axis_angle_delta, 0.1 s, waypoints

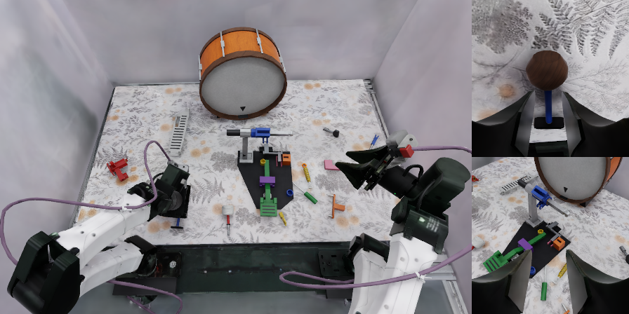R 204 -241 280, 73 68 -8, 68 -74 0, 39. L 164 226 24, 37 -4 -93, -11 -99 0, 32. Camera -126 23 853, 51 2 -86, 0 -100 -2

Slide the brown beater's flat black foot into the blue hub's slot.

right position: 0.0 0.0 0.0; rotation: -1.00 -0.06 0.07 0.7; gripper: 3.8
left position: 0.0 0.0 0.0; rotation: 0.53 0.59 -0.61 0.9; gripper: 0.0
